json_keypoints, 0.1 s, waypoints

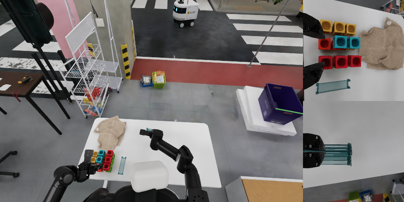R 644 7 51, 55 12 -83, 84 -14 53, 2. L 279 398 176, 50 0 -87, -1 -100 0, 52. Camera -74 -26 1335, 66 4 -75, 8 -100 1
{"right": {"points": [578.3, -7.4, 150.9, 634.6, 8.1, 45.5, 653.0, 5.0, 57.2]}, "left": {"points": [218.5, 398.0, 279.6, 278.3, 362.1, 175.6, 278.9, 433.9, 176.0]}}

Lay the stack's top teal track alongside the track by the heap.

{"right": {"points": [578.0, -8.0, 150.7, 635.4, 7.8, 46.0, 652.1, 5.2, 56.7]}, "left": {"points": [218.4, 398.5, 279.6, 278.1, 362.2, 175.7, 278.8, 434.0, 175.8]}}
